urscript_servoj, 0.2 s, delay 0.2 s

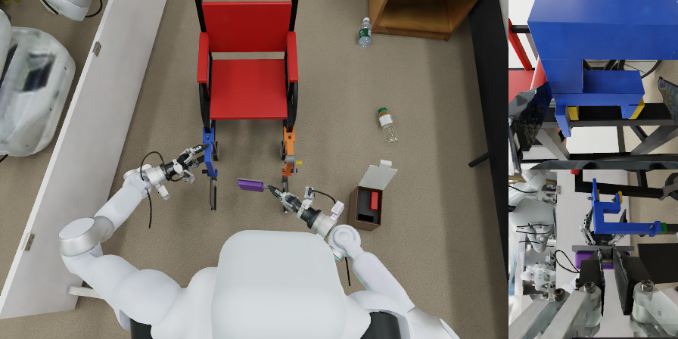R joints -72 47 3 112 109 -17 -7, 387 -14 348, 58 80 -16, -3 -17 -98, 11. L joints 21 -40 48 -54 52 -34 -55, 549 217 268, 56 -83 -5, -4 3 -100, 87. Camera 45 21 1440, 35 2 -94, 6 -100 0
servoj([-1.2630, 0.8155, 0.0512, 1.9589, 1.8995, -0.3013, -0.1199]) # right
rq_move(227) # right
servoj([0.3657, -0.7013, 0.8457, -0.9409, 0.9127, -0.5855, -0.9598]) # left
rq_move(36) # left

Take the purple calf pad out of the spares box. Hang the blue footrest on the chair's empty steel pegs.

rq_move(255) # right
servoj([0.3655, -0.7008, 0.8435, -0.9322, 0.9186, -0.5891, -0.9812]) # left
rq_move(34) # left
